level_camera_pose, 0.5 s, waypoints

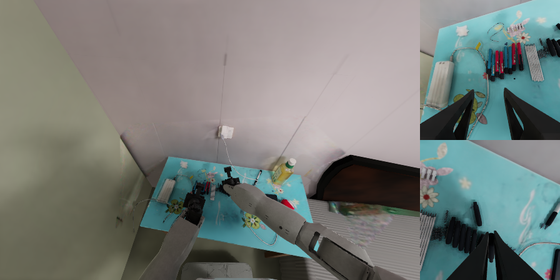R 144 886 398, 15 88 45, 97 -22 12, 8. L -81 845 306, -9 74 66, 94 28 -18, 48. Base. Camera 944, 1 76 65, 100 -1 0
R536722350515588545597478512008 L480711327491574566594528482048 B500500500

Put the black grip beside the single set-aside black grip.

R535720353515588545597478512000 L480711327491574566594528482050
